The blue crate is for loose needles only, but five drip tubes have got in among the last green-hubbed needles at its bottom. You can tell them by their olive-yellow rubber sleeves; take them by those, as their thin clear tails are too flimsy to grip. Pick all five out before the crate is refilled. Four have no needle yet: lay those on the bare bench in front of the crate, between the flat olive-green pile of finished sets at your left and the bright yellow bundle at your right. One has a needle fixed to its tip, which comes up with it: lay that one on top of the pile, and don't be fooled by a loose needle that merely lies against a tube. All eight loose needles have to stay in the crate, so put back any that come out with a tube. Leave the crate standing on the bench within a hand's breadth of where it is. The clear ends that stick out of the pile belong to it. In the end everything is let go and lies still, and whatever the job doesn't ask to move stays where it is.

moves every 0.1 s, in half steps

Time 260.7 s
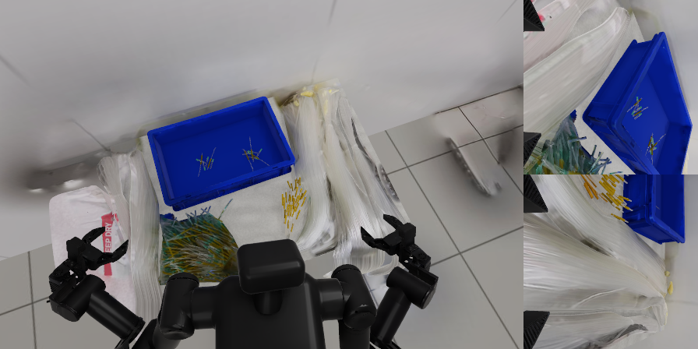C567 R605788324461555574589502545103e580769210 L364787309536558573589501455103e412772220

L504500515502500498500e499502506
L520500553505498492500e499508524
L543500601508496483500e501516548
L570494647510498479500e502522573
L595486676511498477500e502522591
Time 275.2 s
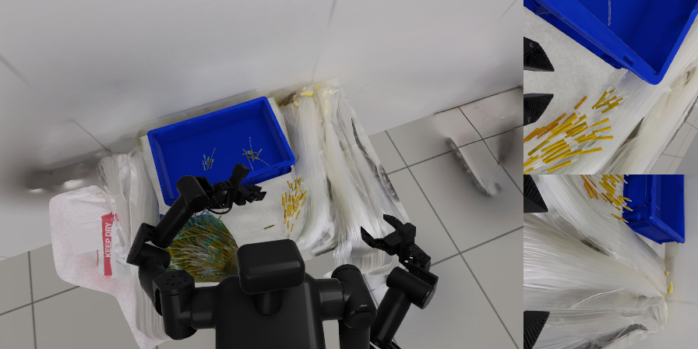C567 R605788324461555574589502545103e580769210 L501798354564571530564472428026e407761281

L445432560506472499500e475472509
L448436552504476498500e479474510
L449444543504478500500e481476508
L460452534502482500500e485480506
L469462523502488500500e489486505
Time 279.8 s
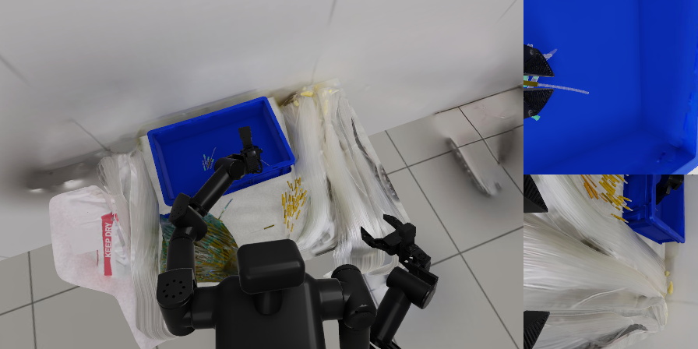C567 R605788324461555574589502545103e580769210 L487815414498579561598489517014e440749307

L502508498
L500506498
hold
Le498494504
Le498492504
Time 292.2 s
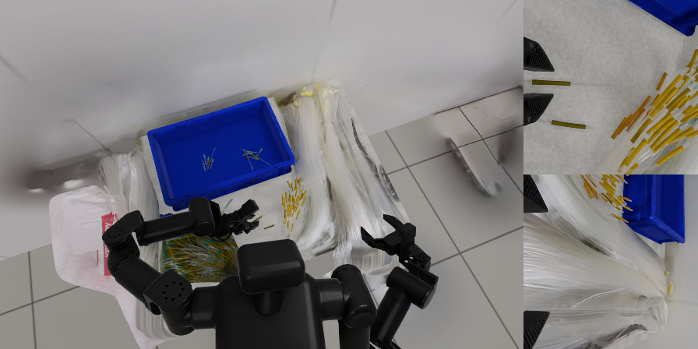C567 R605788324461555574589502545103e580769210 L493819329544585529555500417026e391738286

hold
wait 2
L498486520500494500500e502498504
L493450566504482496500e501490508
L486404621509468489500e499482510
L477364648512458483500e497476512
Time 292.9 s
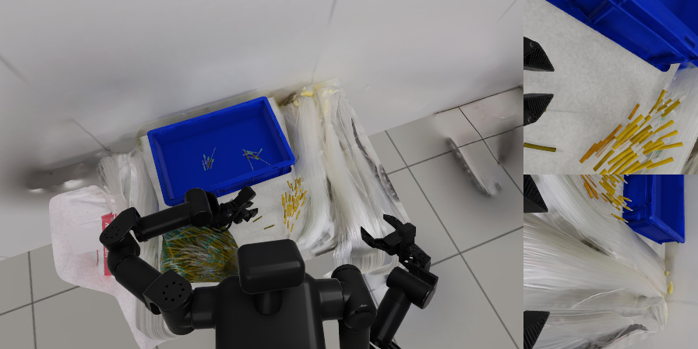C567 R605788324461555574589502545103e580769210 L492810340543583535565499424026e391736287

L471348646510458481500e497474512
L473358618508466481500e497476510
L480402574508478487500e497484506
L491458529503490494500e500494502
L497492506
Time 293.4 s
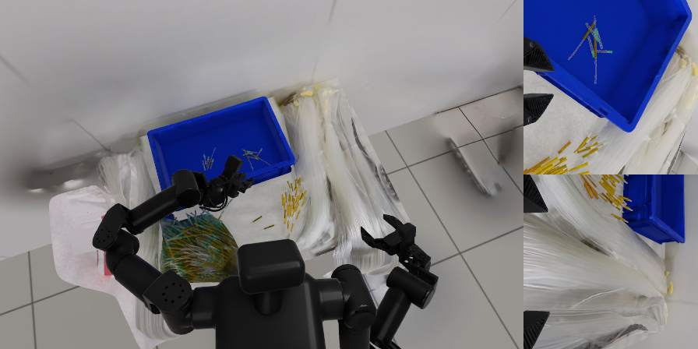C567 R605788324461555574589502545103e580769210 L486783364542575551581494442026e391731289

hold
hold
hold
L503500510500498498500e504504504
L508502537499488494500e517510514
L512506572497472490500e533520526
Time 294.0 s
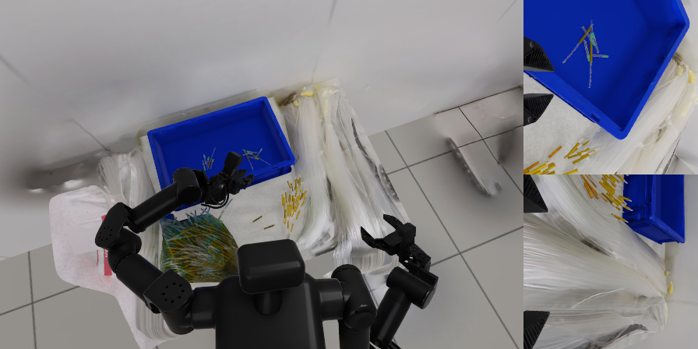C567 R605788324461555574589502545103e580769210 L487782370540574554585491448026e394733291

L513516596496460485500e550530538
L514532606490452485500e564538541
L506552603483446486500e577540545
L503566595479440488500e586542542
L496582574477438491500e590540536
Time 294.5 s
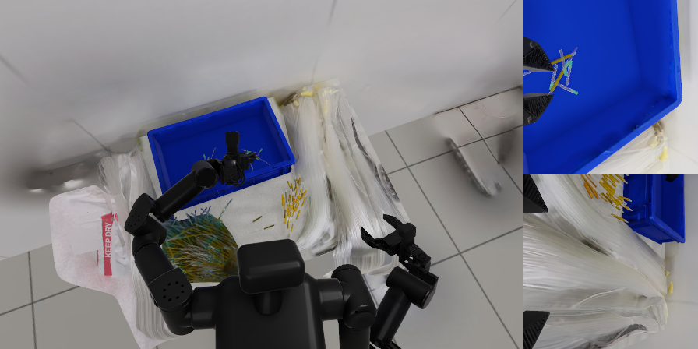C567 R605788324461555574589502545103e580769210 L486792396520577561597478496026e410741301

L497592548473442493500e589536530
L496594522472448497500e584532522
L496584504474456499500e575526516
L501568490478468500500e557518508
L501542492488480501500e536510504
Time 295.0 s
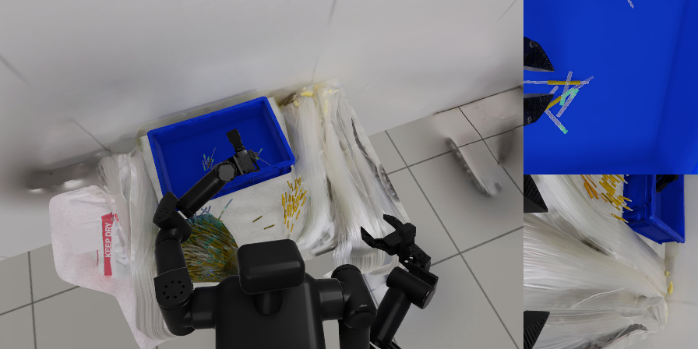C567 R605788324461555574589502545103e580769210 L483810401500588548591480537026e427747306

L502518496496492500500e516504502
L502508496
L500504498
hold
hold
L497506506500500500485
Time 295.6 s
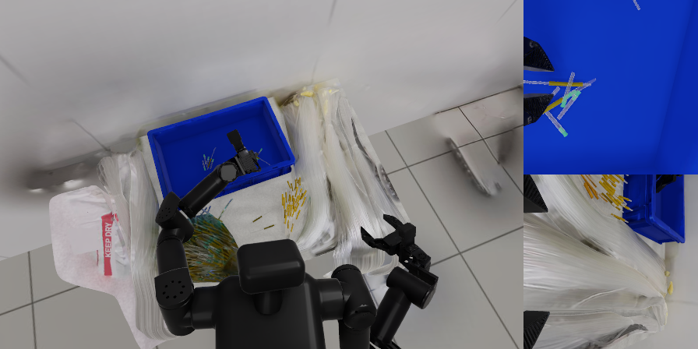C567 R605788324461555574589502545103e580769210 L483813400499589546589480541025e429748306

L497510512500500500485
L496508516500500502488
L498504516
L498502514
L499504512
